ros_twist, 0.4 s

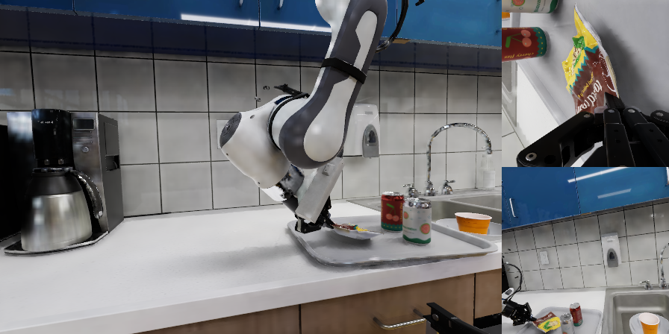R 453 120 57, 26 -72 -64, -24 60 -76, 3. Camera -71 427 234, 97 -22 -6, -22 -97 -3

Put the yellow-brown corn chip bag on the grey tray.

twist: {linear: {x: -0.001, y: -0.002, z: -0.003}, angular: {x: 0.01, y: 0.00, z: 0.01}}
gripper: {position: 0.037}
